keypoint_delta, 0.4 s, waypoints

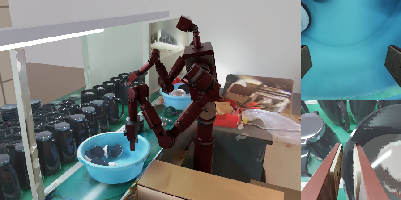R -151 583 1932, -63 71 32, 50 5 87, 9. L -85 725 1305, 1 100 -2, 13 2 99, 74. Camera 859, 0 34 94, 100 0 0

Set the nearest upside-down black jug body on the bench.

R561478415492499452471498441 L500500500499500496501500505
